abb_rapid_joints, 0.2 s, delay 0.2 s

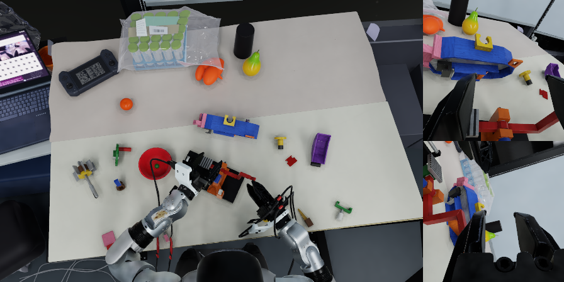R joints 10 -37 3 -41 -35 -10 18, 260 -75 165, 80 60 3, 15 -24 96, 26. L joints -29 49 -34 -27 -72 9 20, 342 39 147, 81 -58 -9, -51 -78 37, 60. Camera 64 33 1021, 36 0 -93, -1 -100 -1
T_ROB_R: MoveAbsJ [10.2,-37.2,3.1,-41.0,-34.7,-9.7,17.7], vmax, fine, tool0;
T_ROB_R: g_MoveTo 25.7;
T_ROB_L: MoveAbsJ [-29.1,49.4,-34.1,-26.6,-72.1,8.6,20.1], vmax, fine, tool0;
T_ROB_L: g_MoveTo 59.8;

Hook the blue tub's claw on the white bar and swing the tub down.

T_ROB_R: MoveAbsJ [9.2,-28.9,1.5,-40.1,4.3,-3.9,22.8], vmax, fine, tool0;
T_ROB_R: g_MoveTo 30.8;
T_ROB_L: MoveAbsJ [-51.3,20.7,-44.0,6.4,-47.0,14.3,39.6], vmax, fine, tool0;
T_ROB_L: g_MoveTo 66.3;
